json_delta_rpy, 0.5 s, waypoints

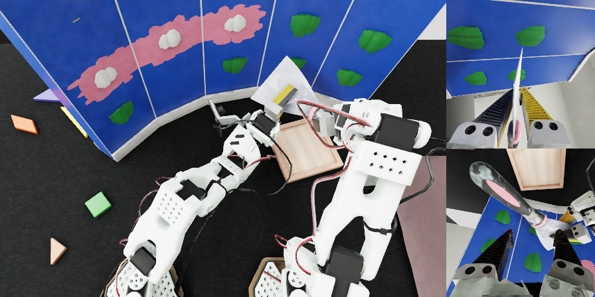R 200 -173 209, 55 -16 -82, -3 98 -22, 42. L 273 -119 171, 71 -62 34, -28 20 94, 2. Camera -12 3 573, 42 -3 -91, -1 -100 2

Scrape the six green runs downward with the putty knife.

{"right": {"position": {"x": 0.4, "y": 0.8, "z": 0.3}, "rotation": {"roll": 31.1, "pitch": 3.6, "yaw": -46.6}}, "left": {"position": {"x": 3.6, "y": -1.3, "z": -12.8}, "rotation": {"roll": -9.3, "pitch": 6.5, "yaw": -4.8}, "grip": 0.00}}
